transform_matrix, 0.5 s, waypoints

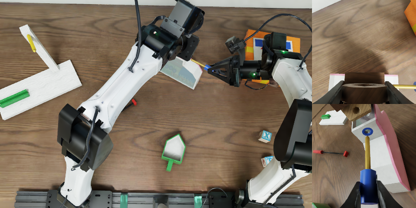R 398 -156 159, 21 87 -44, 75 -44 -50, 16. L 452 -60 231, 54 -31 -78, -50 -87 0, 40. Camera 27 30 892, 33 -1 -95, 1 -100 2
right matrix: 0.631 0.747 0.209 0.398 0.226 -0.435 0.872 -0.156 0.742 -0.503 -0.443 0.159; gripper: 0.016
left matrix: 0.681 -0.496 0.538 0.452 -0.389 -0.868 -0.308 -0.060 0.620 0.000 -0.785 0.231; gripper: 0.040

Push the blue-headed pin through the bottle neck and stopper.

right matrix: 0.633 0.746 0.208 0.398 0.225 -0.435 0.872 -0.156 0.741 -0.505 -0.443 0.159; gripper: 0.000
left matrix: 0.688 -0.496 0.530 0.450 -0.394 -0.868 -0.301 -0.057 0.610 -0.002 -0.793 0.214; gripper: 0.000
